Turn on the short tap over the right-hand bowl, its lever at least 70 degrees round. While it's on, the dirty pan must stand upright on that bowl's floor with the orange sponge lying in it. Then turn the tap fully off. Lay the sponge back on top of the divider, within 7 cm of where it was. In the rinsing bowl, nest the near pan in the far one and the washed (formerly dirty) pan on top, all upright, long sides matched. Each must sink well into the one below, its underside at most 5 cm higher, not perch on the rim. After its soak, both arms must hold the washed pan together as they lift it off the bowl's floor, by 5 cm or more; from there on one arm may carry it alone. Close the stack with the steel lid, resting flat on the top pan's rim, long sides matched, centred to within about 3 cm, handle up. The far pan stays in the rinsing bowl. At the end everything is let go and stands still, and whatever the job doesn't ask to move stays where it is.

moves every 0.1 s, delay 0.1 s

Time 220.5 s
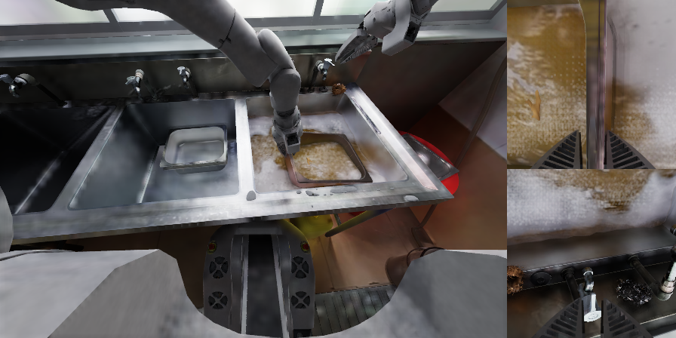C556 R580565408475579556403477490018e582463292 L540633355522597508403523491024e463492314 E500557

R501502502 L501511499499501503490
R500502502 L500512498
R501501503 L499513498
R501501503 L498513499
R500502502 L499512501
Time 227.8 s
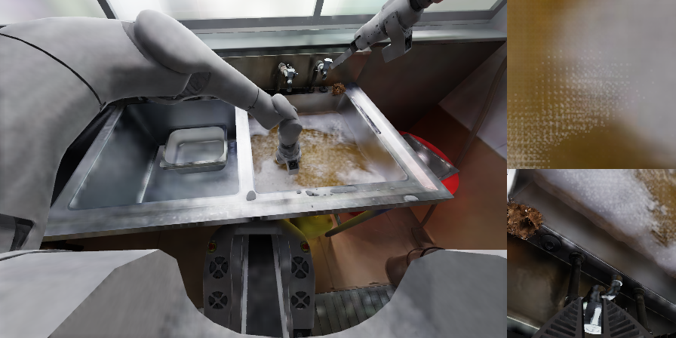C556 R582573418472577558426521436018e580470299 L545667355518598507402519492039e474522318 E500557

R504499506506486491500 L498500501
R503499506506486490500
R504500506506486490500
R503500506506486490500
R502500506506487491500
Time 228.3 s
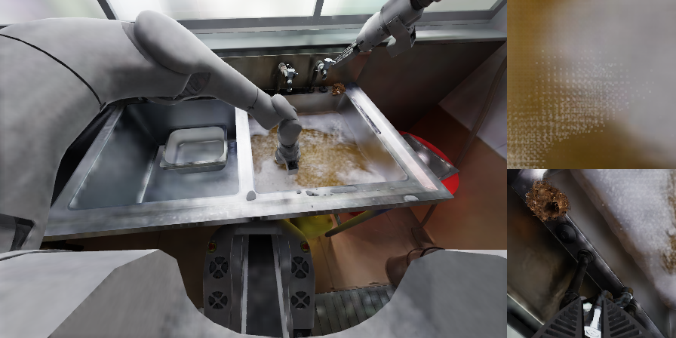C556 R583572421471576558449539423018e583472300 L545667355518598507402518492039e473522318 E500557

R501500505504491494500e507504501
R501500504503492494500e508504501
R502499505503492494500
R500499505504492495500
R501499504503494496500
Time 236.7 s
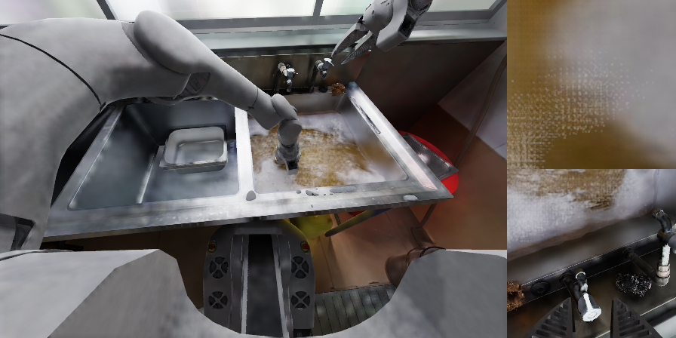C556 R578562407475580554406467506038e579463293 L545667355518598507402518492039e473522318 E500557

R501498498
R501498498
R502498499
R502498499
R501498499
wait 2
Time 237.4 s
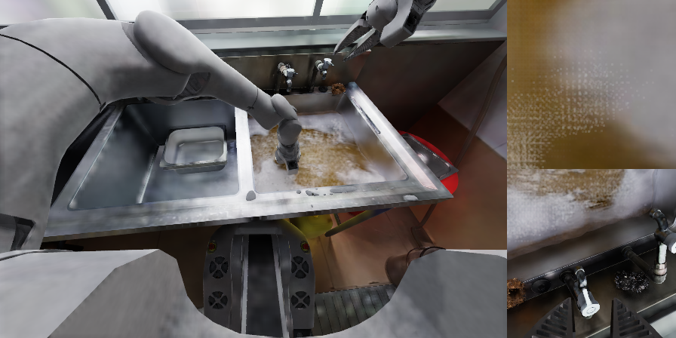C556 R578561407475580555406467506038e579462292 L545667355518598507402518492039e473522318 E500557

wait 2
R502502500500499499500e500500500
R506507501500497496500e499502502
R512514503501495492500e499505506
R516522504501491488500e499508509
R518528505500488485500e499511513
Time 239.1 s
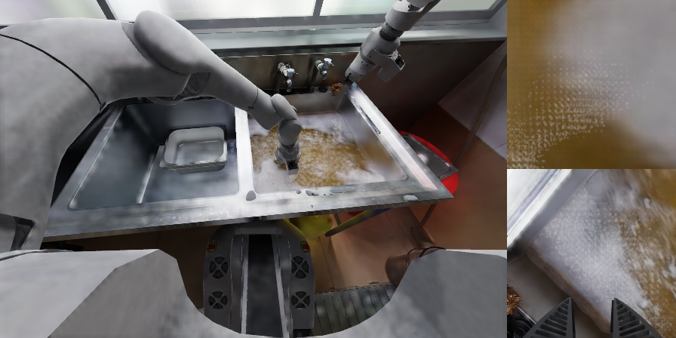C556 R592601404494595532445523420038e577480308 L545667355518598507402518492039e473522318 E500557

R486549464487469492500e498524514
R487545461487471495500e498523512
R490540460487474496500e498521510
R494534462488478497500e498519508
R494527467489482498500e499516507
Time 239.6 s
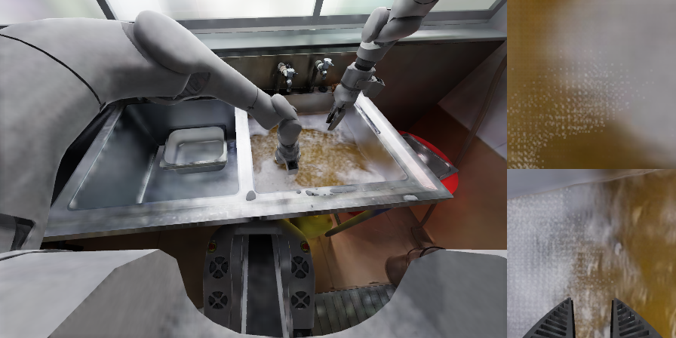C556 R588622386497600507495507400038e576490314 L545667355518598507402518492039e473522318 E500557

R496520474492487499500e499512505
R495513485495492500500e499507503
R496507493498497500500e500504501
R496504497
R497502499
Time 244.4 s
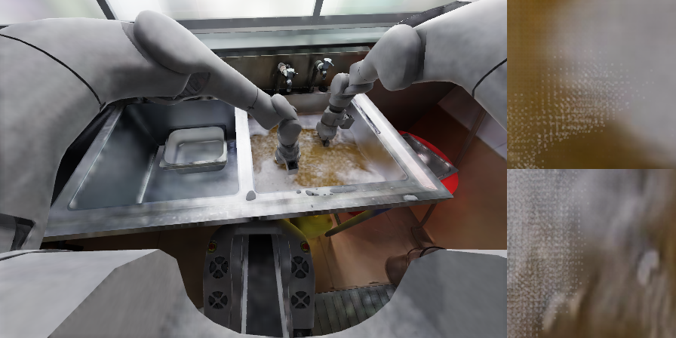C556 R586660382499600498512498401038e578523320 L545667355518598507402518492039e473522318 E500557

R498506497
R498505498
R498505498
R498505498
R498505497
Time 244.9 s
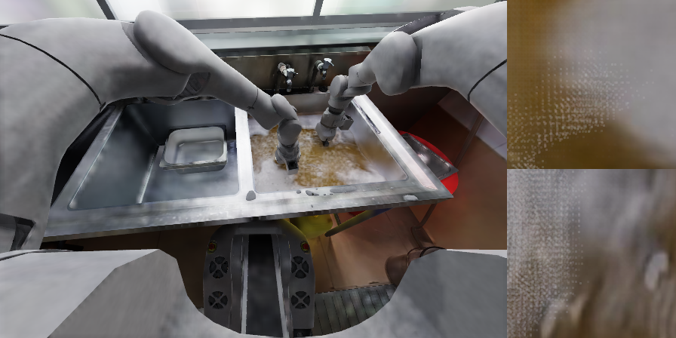C556 R586662382499600498512498401038e579525320 L545667355518598507402518492039e473522318 E500557

R497505497
R497505498
R498505498
R498505497
R498505497
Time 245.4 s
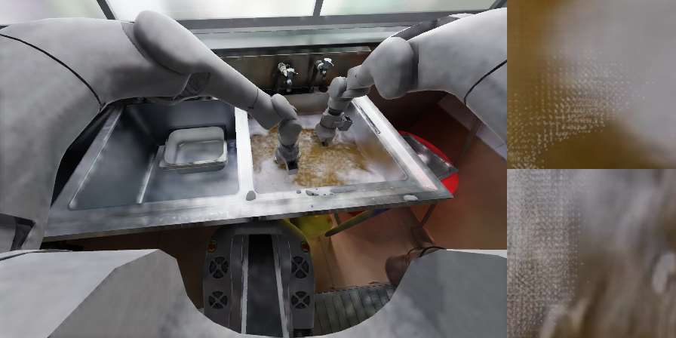C556 R586663382499600498512498401038e579526320 L545667355518598507402518492039e473522318 E500557

R498505498
R498504497
R498503497
R497502497
R497502498
R498501498
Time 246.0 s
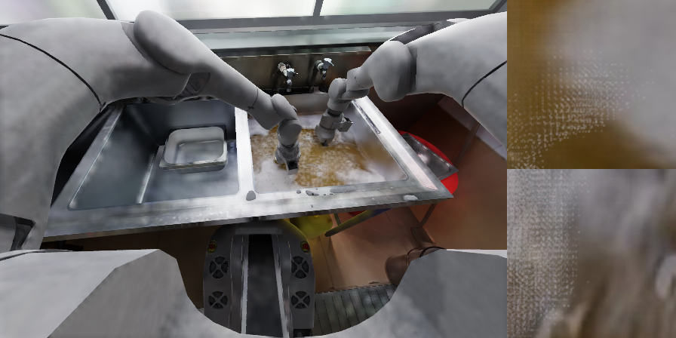C556 R586664382499600497512498401038e579528320 L545667355518598507402518492039e473522318 E500557

R499501498
hold
hold
R499500499500500500462 L500500500500500500461
R499500499500500500462 L500500500500500500461
R499499501500500500482 L501499500500500499482
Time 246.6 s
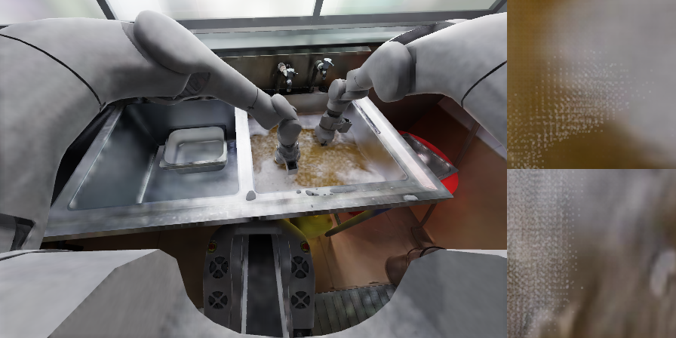C556 R585665381498600497511497401018e579528320 L544667355518598507402518492018e473522318 E500557

R500499502500500500484 L501499500500500499483
R500499502500500500483 L501499501500500500483
R500500501500500500483 L502499500500500500483
hold
hold
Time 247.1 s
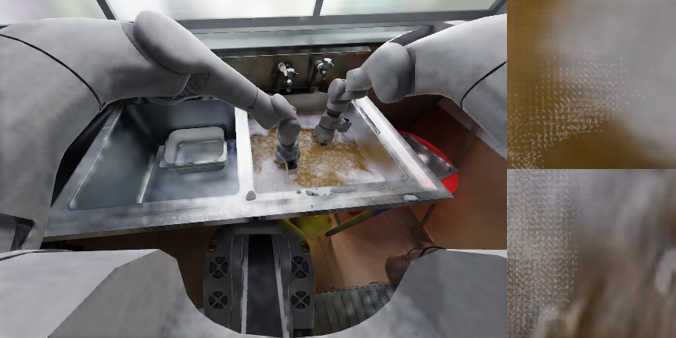C556 R585665381499600497512497401017e579528320 L544667355518598507402518492018e473522318 E500557

hold
hold
R500478500 L501478499
R500457500 L501457499
R499442507 L501444505
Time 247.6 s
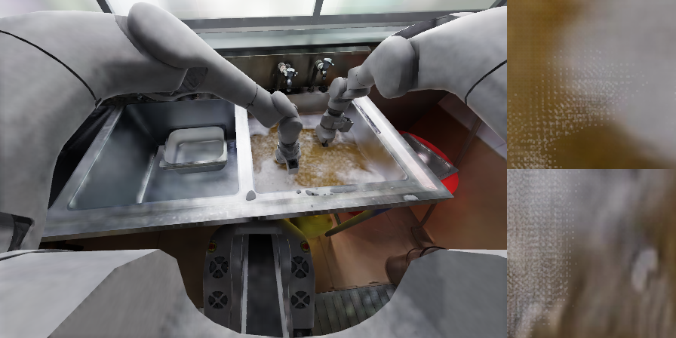C556 R586661379498600495510495401017e579524320 L544662354518598506402518492018e472519318 E500557

R499440509 L501443506
R500440506 L501443504
R500441505 L501444503
R498442498 L499445497
R496443492 L497446490
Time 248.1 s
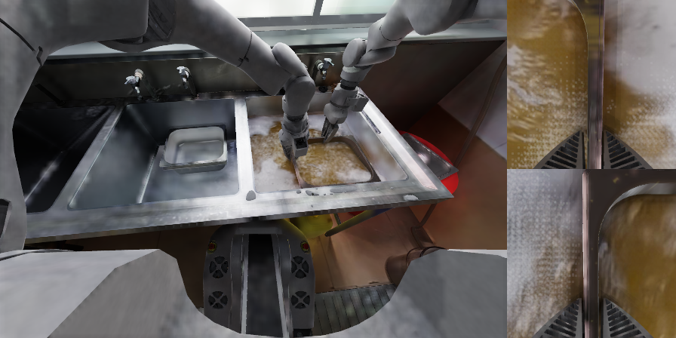C556 R586634379498600495510495401017e575501317 L544636354517598506402518492018e465500316 E500557

R494444487 L496447485
R494445485 L495448483
R496466491 L497469490
R498486499 L499489497
R498498500 L499500498
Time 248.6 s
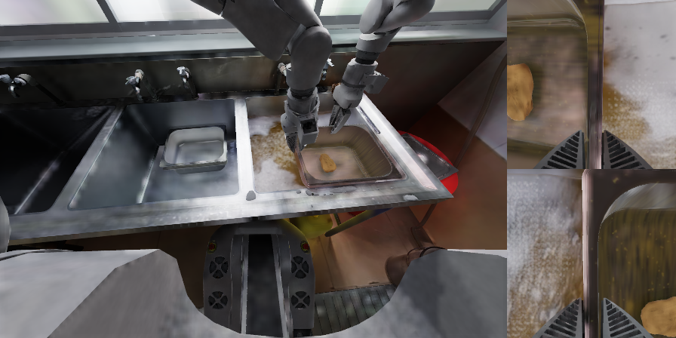C556 R584614373499600496510496401017e571482310 L543615347518598507402518492018e458485312 E500557

R499499499 L500501498
R499498500 L500501498
R499498500 L500501498
R499499500
R499499500 L500501499
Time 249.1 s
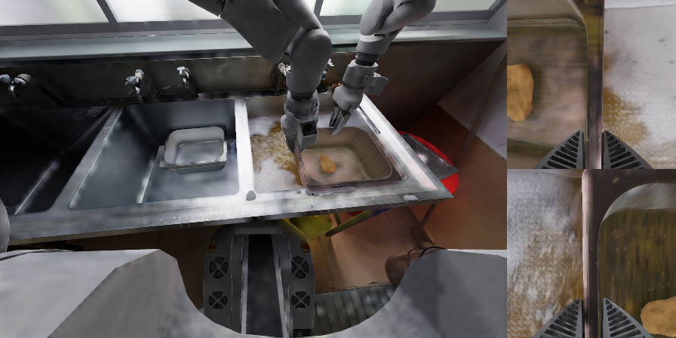C556 R583614371498600496510496401017e570481310 L542616345518598507402518492018e458485311 E500557

R499499500 L500501499
Re504497498 L500501499
R499499500e504497498 L500501499
L501501499
R499498500 L500501499
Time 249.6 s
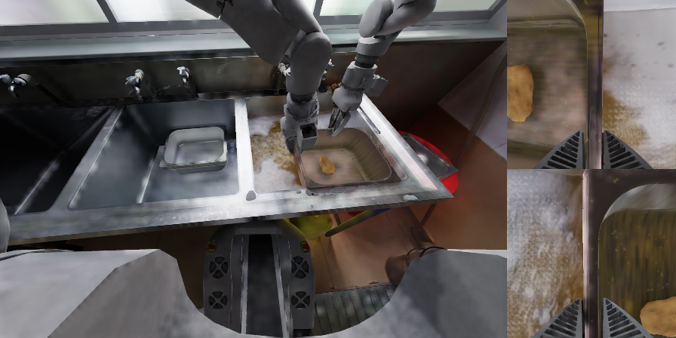C556 R583615370499600496511496401018e571480309 L542616344518598507402518492018e458485311 E500557

R499499500 L500501499
hold
hold
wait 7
L500500500500500500533
L500500500500500500533
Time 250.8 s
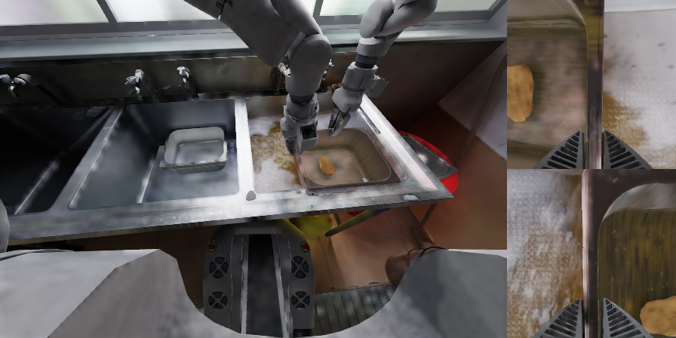C556 R583615370498600496511497401018e571480309 L542617344518598507402518492020e458485311 E500557

L500500500500500500527
R501498500 L499500500500500500505
hold
hold
hold
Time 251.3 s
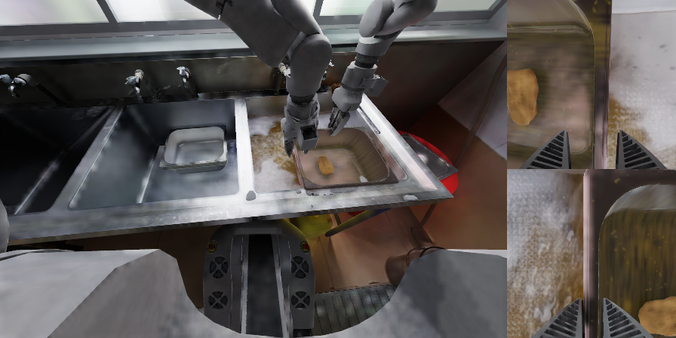C556 R583615370498600497511497401018e570480309 L543617344518598507402519492049e458485311 E500557

L501505501504499498500
L503508501507498497500
L503508501508498497500
L503507501507499497500
L502507500506499497500
L502506501506499497500
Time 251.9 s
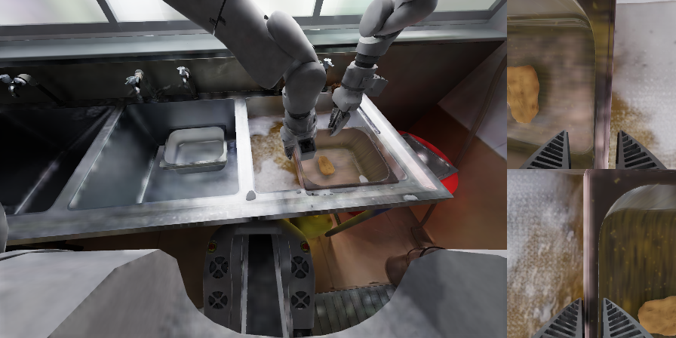C556 R583615370498600497511497401018e570480309 L544620343523596516403524492049e457484311 E500557

L503505501505499497500
L503505500505499498500
L502506500504499498500
L502506499504499498500
L502505499503499499500
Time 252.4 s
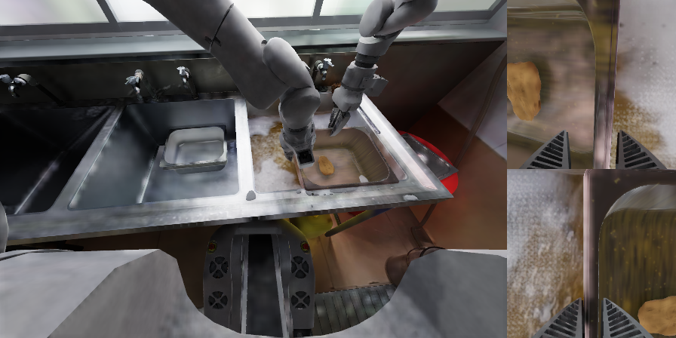C556 R583615370498600497511497401018e570480309 L545622344527593526405530492049e459485311 E500557

L502504499503500499500
L502504499503500498500
L501504499
L502504499502499499500
L502504500
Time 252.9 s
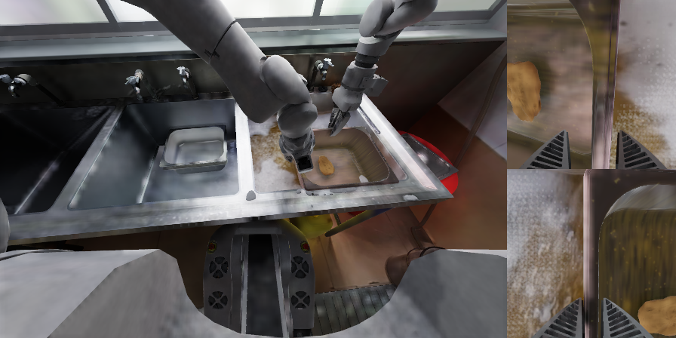C556 R583615370498600497511497401018e570480309 L546624344529591530406532493049e460486312 E500557

L502504499502500499500
L502503500503500499500
L501504499
L502504498502500499500
L502503499502500498500
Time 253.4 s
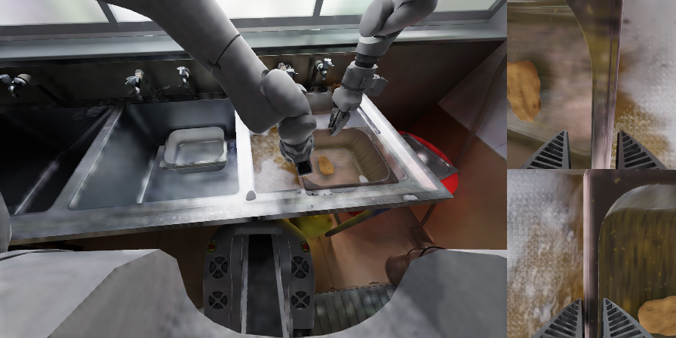C556 R583615370498600497511497401018e570480309 L546625344530589534406534493049e462488312 E500557

L502503499502499498500
L501503500
L502504499502500499500
L502503499
L501502498
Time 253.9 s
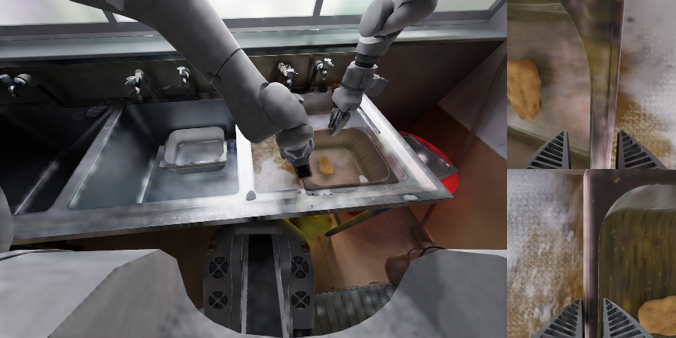C556 R583615370498600497511497401018e570480309 L547626344531587537407536493049e463490313 E500557

hold
hold
hold
L501501500501500500460
L501501500501500500460
L500500499500500500470
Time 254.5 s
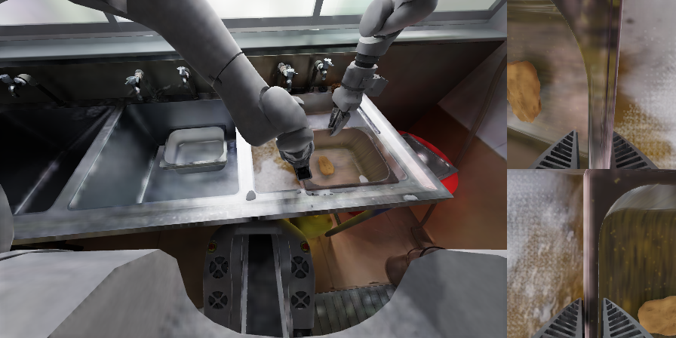C556 R583615370498600497511497401018e570480309 L547627344531587538407536494026e464490313 E500557

L500500500 B500500500
hold
L501500501
L501500501500500500514
hold
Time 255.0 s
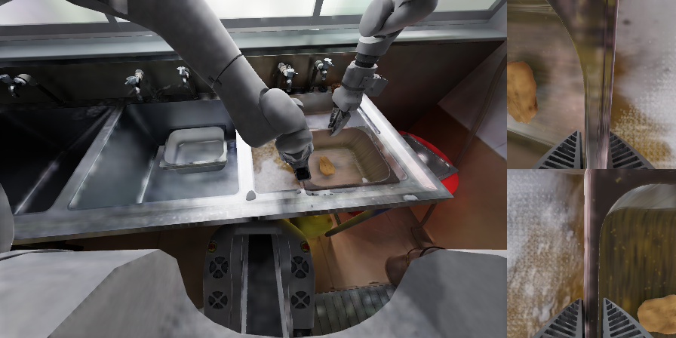C556 R583614370498600496512497401018e570480309 L546627344531587538407536493023e464491313 E500557

R501501501500500500533 L501500500500500500477
R501501500500500500533 L501500500500500500467
R500501500500500500527 L501500500500500500477
R500501500500500500506 L501500500500500500478
L501500500500500500478
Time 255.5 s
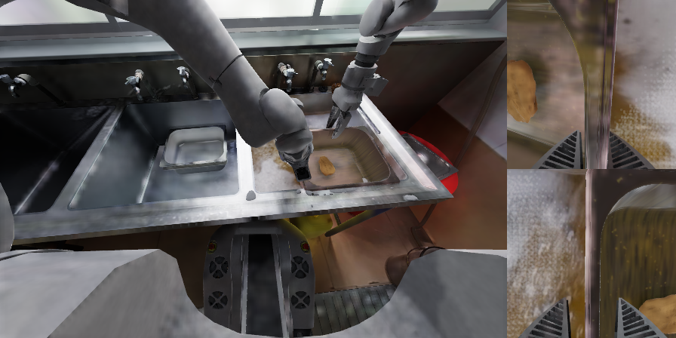C556 R583614370498600497512497401048e570479308 L546627344531587538407536493023e464491313 E500557

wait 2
R500495500501500501500
R500488501502500501500
R501483503503500500500
R501482504503500500500
R500482503503500500500
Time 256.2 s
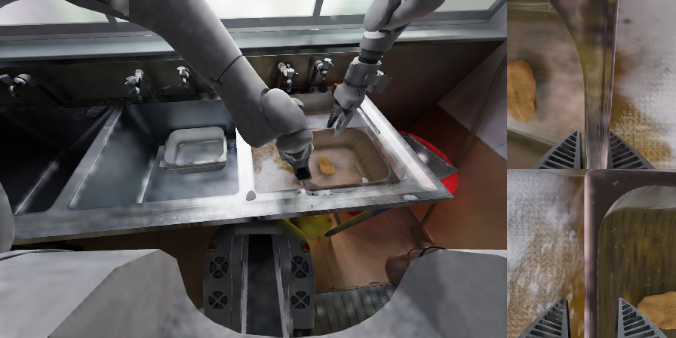C556 R583612370497600499511499401049e570477307 L547627344531587538407536493023e464491313 E500557

R500482503503499500500
R501482503503499500500
R501483503
R502484503503500500500
R504484503504500500500
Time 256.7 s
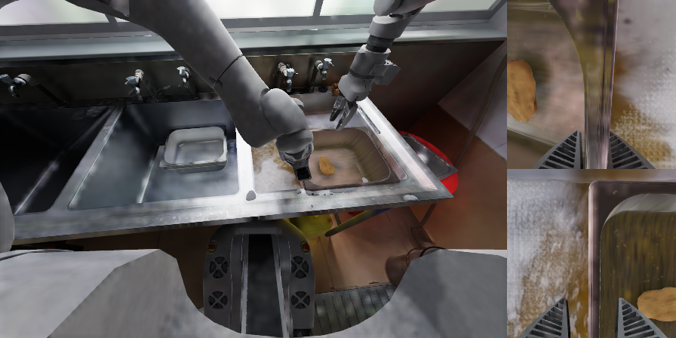C556 R583604371497600503511503401049e570471303 L547627344531587538407536493023e464491313 E500557

R506483504504500500500
R505483504503499500500
R505483504503499500500
R505483504504500500500
R506483504504500501500
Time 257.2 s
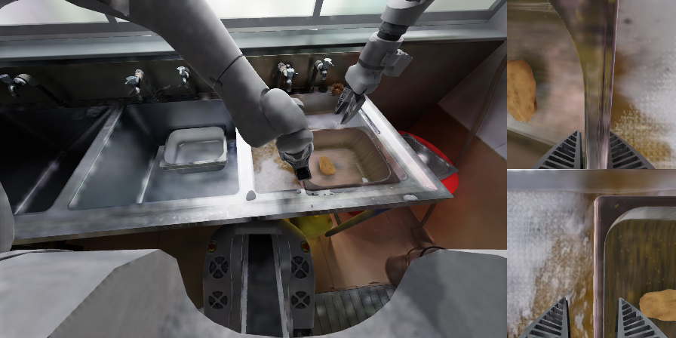C556 R585597373497600508511508401049e570467299 L547627344531587538407536493023e464491313 E500557

R505486503e508492491
R506487503503500500500
R507487504504500500500
R509487504504500500500
R510486504503500501500
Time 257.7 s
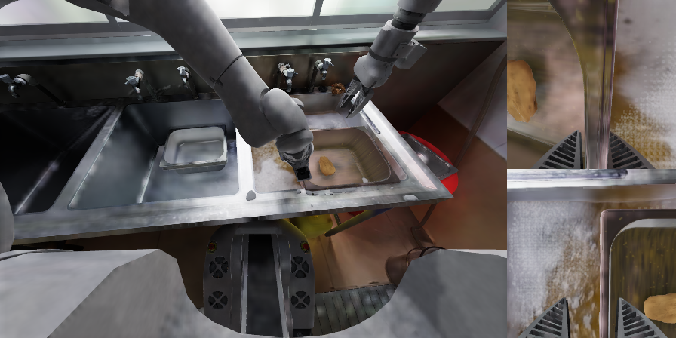C556 R588591374497599514511514402049e572463295 L547627344531587538407536493023e464491313 E500557

R509486504503499501500
R509486505504499500500
R509486505504500500500
R509488503503500500500
R509488503503500501500
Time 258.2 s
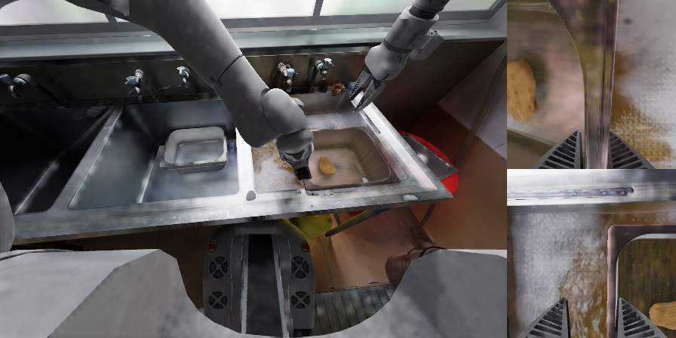C556 R593585376496598520511520403049e575461291 L547627344531587538407536493023e464491313 E500557

R508487504503500501500
R509487504504500500500
R509486505504499500500
R509486504503499501500e510495491
R509486504504500501500
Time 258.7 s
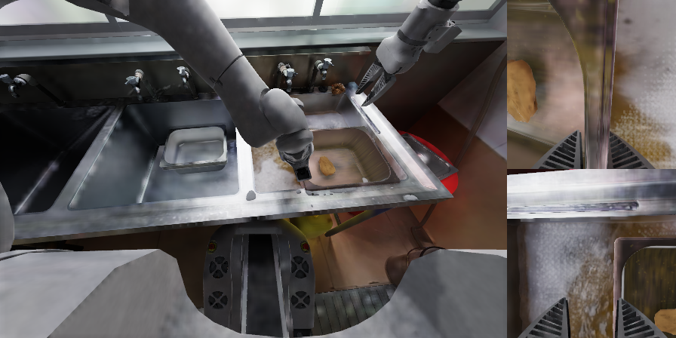C556 R598580378495597525511525404049e577459288 L547627344531587538407536493023e464491313 E500557

R509487504504500500500
R508488503503500500500
R507488503503500500500
R507488504503499500500
R507490503
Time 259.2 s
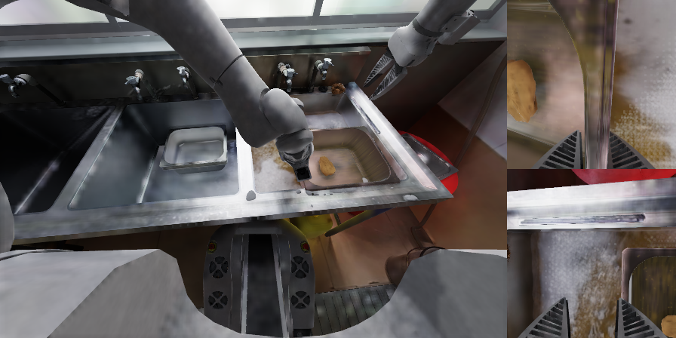C556 R602575379495595530511530405049e580457285 L547627344531587538407536493023e464491313 E500557

R506491503502500501500
R505491502502500501500
R505492502502500500500
R505492502
R504493501502499500500
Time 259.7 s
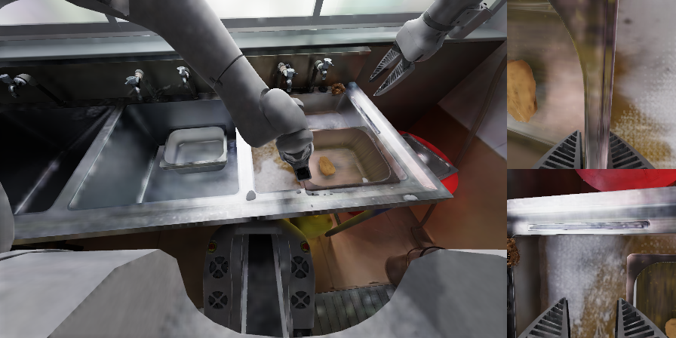C556 R605572381495594532510533406049e582457284 L547627344531587538407536493023e464491313 E500557

R504493501
R503494501502500500500
R503494501
R503494500
R503495501
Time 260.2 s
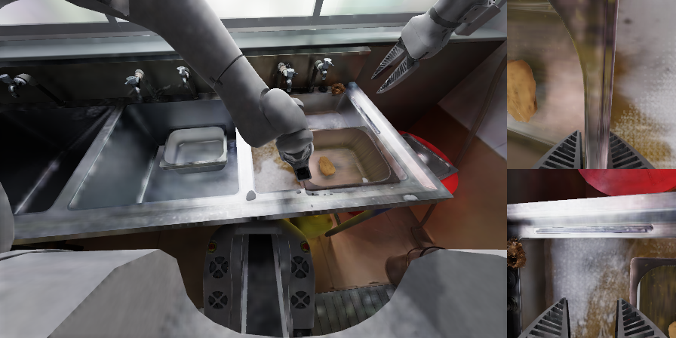C556 R606570381495594535510535407049e583456282 L547627344531587538407536493023e464491313 E500557

R503495500501500500500
R502496500
R502496500
R502496500
R502495500501499500500
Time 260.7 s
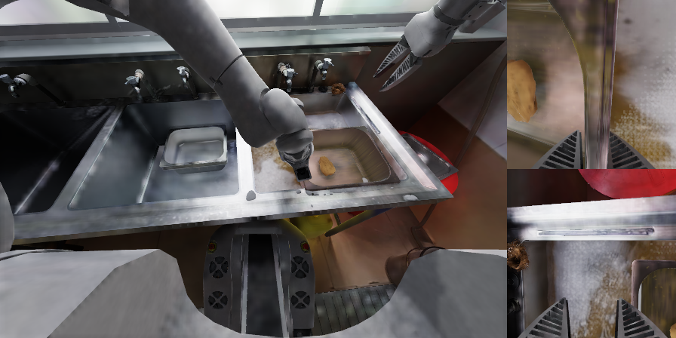C556 R607569382495593535510536407049e583456282 L547627344531587538407536493023e464491313 E500557

R502496500
R502495501
R502495501
R502496500501500500500
R502496500
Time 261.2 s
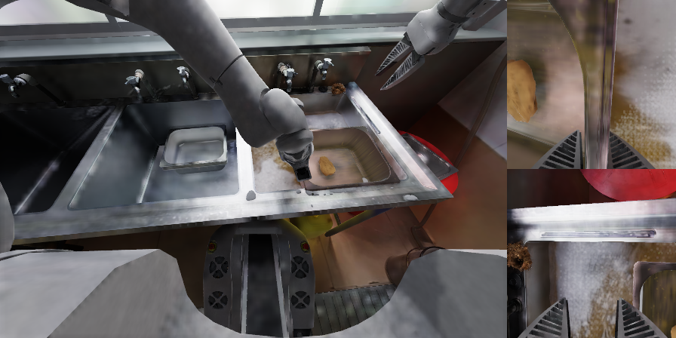C556 R608568382494593536511537408049e584456282 L547627344531587538407536493023e464491313 E500557

R502496500
R501496500
R501497499
R500498499
R500498499
R500498499
hold
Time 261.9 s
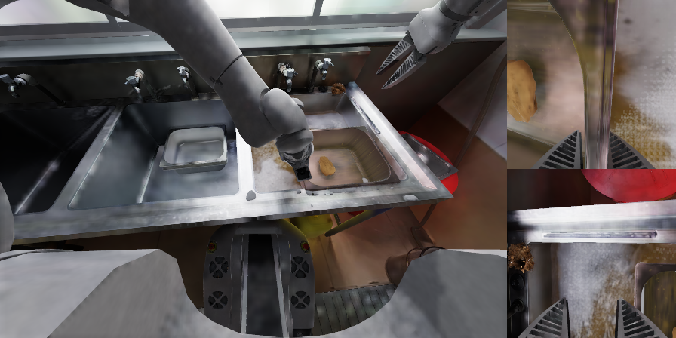C556 R609567382494593537510537408049e584456281 L547627344531587538407536493023e464491313 E500557

hold
L499495500
L499490499
L498483499
L496478500499500500490
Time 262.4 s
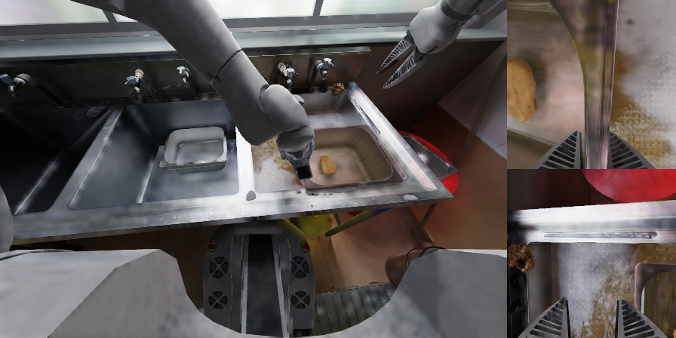C556 R609567382494593537511537408049e584456281 L547625343531587538407536493023e463489312 E500557

L496471500
L495466501499500500490
L491459503499500499490
L487454504499500499490
L478450506
